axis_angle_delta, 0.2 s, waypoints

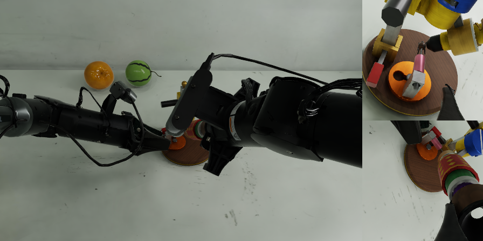R 380 -37 182, 68 19 -71, 70 -43 56, 38. L 453 61 79, 19 -87 -46, -86 -37 35, 42. Camera 18 28 527, 74 -2 -67, -1 -100 1

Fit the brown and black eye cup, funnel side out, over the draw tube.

right position: 0.1 0.3 -0.3; rotation: 0.45 -0.15 0.88 1.1; gripper: 0.0
left position: 0.0 0.0 0.0; rotation: 1.00 0.04 -0.05 0.1; gripper: 4.2
